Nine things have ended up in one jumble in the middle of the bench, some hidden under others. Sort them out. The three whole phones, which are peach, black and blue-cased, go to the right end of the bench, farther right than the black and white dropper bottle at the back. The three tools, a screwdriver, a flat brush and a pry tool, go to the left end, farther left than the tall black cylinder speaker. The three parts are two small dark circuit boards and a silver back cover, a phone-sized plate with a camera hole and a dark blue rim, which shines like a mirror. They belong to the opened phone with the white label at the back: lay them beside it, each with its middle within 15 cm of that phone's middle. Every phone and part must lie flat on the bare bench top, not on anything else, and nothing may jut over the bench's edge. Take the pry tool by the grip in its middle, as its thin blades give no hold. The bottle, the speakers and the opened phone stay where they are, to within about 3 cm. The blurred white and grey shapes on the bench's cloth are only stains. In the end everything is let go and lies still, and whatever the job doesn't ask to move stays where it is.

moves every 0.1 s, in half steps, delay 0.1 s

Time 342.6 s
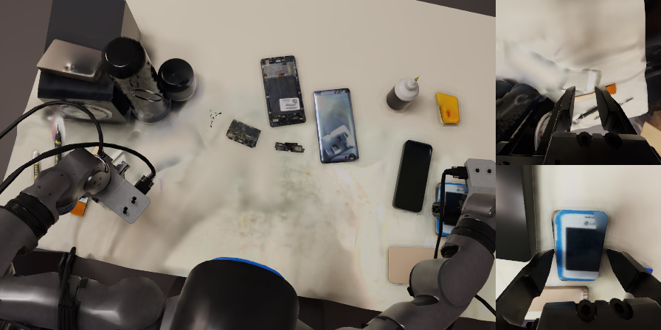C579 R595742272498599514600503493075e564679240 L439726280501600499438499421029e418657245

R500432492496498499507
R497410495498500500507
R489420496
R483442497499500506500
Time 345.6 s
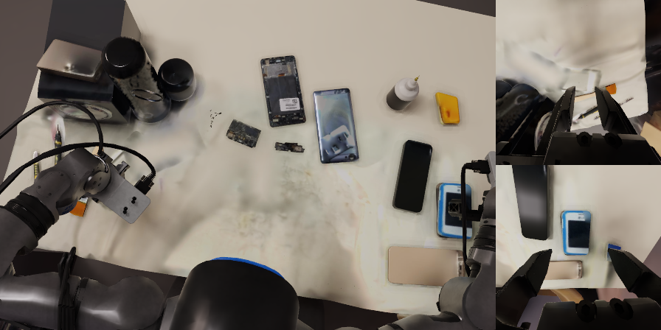C579 R596724271500599512600501494081e570671235 L439726280501600499438499421029e418657245

hold
hold
hold
hold
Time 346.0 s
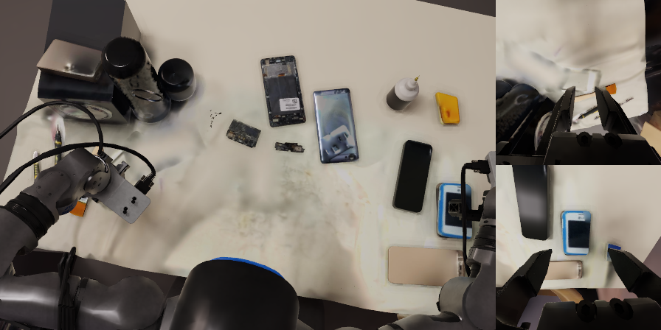C579 R596724271500599512600501494081e570671235 L439726280501600499438499421029e418657245

done
